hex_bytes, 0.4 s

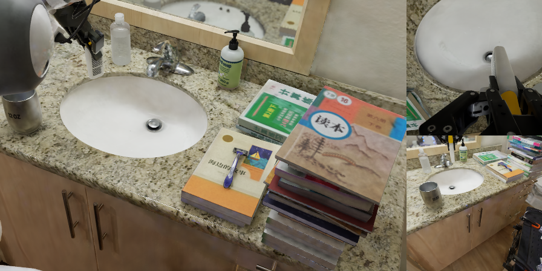R -209 591 887, 23 94 24, -75 2 66, 22. Camera 813, 6 68 73, 100 -8 0

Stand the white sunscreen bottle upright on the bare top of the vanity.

8ABA338BB7B27FE737FFD
